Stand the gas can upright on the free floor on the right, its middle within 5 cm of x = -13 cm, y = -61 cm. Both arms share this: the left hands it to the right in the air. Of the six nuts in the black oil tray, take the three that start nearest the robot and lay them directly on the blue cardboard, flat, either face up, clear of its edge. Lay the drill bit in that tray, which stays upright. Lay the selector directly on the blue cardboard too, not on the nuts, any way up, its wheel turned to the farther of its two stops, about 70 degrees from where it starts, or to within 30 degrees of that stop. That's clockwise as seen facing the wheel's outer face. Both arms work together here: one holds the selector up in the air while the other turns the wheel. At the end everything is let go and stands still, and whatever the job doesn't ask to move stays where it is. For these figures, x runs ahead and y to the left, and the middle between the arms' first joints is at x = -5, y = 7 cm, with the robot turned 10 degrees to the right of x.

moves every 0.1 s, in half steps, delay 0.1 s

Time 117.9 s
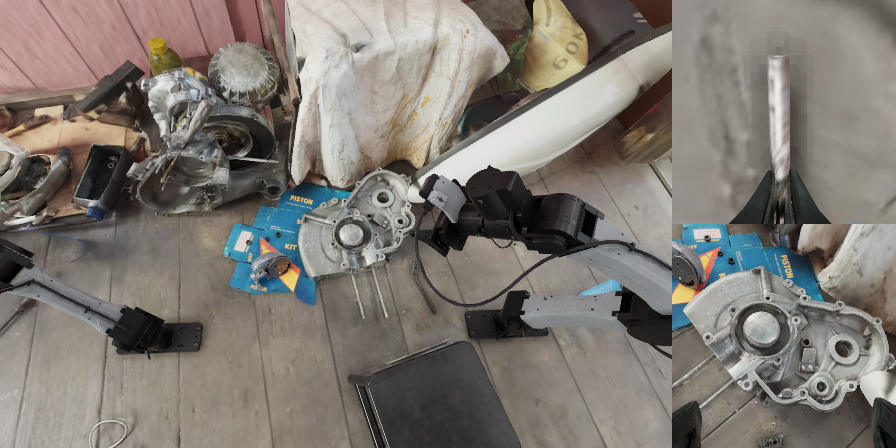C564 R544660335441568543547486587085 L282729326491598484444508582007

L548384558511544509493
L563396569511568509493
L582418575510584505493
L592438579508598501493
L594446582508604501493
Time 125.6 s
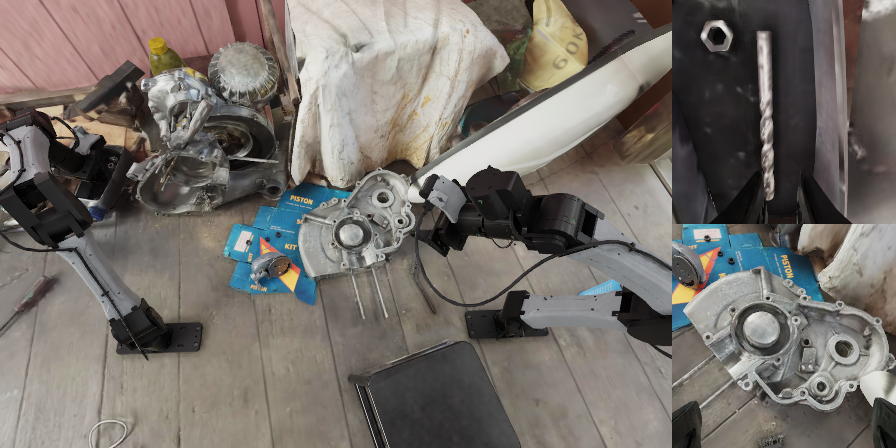C564 R544660335441568543547486587085 L333716390509598518598494481019

L495384409519472508500
L499404416518472505500
L500418428516474503500
L500442450512480503500
L499460466508486503500
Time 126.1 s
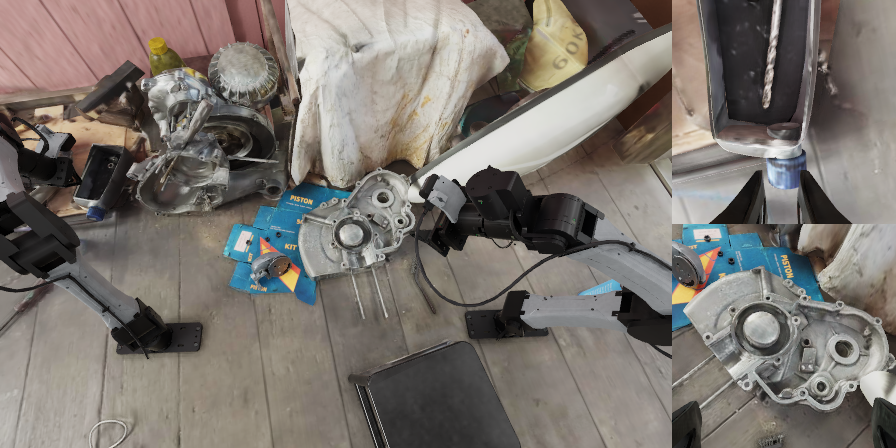C564 R544660335441568543547486587085 L334695374501595530600500496019

L495476482506490500500
L493484489504494500500
L491486491504494500500
L493486491504494502500
L493486491504496502500
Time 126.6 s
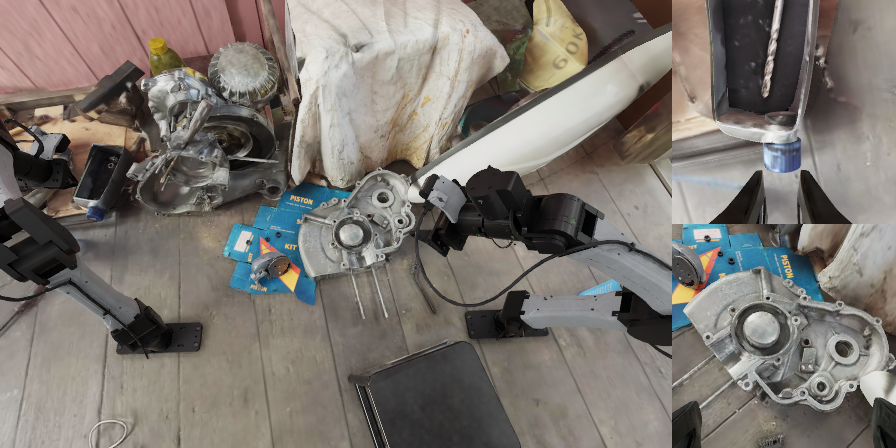C564 R544660335441568543547486587085 L334694372501595531600500498019

L493484491504496502500
L492482493504496502500
L492482493504496502500
L490482493504496502500
L492482493504496502500
L492482493504496502500
L492482493504496502500
L492482493504496502500
L492482493504496502500
L492482493504496502500
L494484496
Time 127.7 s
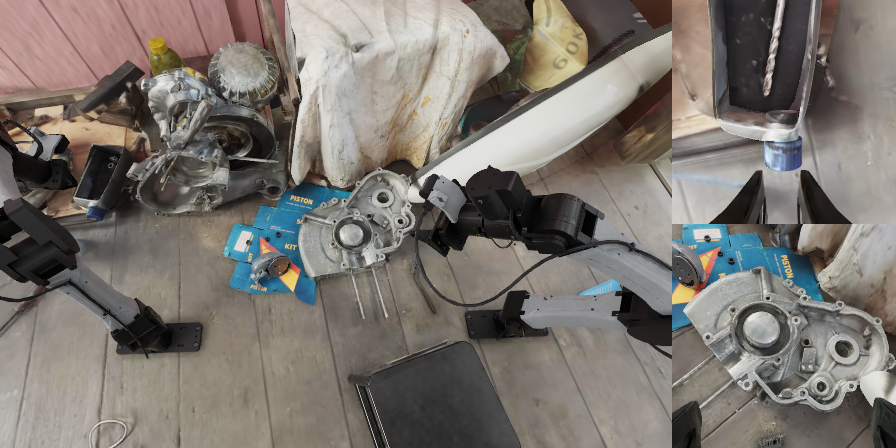C564 R544660335441568543547486587085 L333694372500595532600500499019

L498490498
L498494500
L500496500
L500496500
L498496500
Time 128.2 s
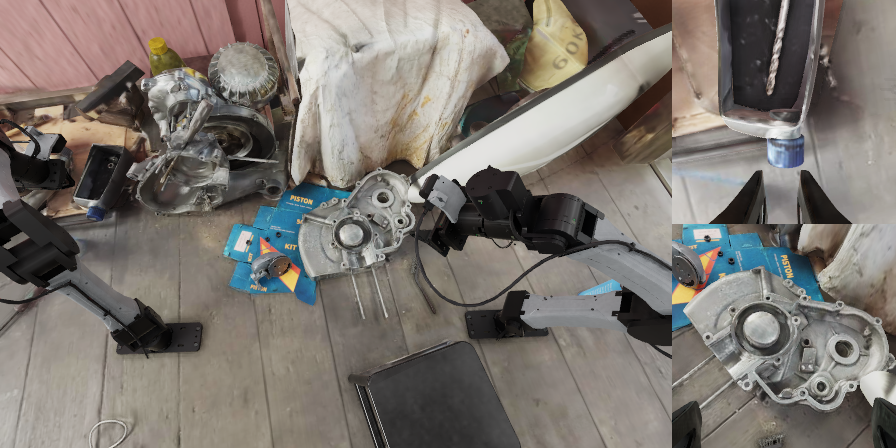C564 R544660335441568543547486587085 L333693371499595532600501500019

L498496500
L500496500
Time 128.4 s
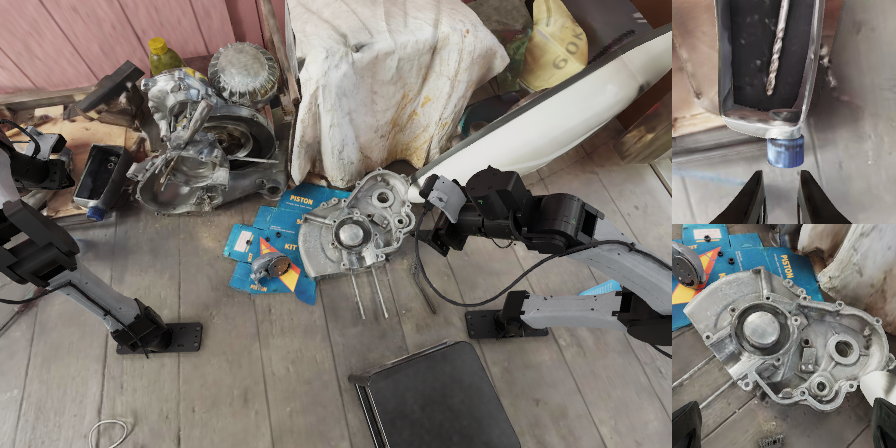C564 R544660335441568543547486587085 L333693371499595532600501500019

done
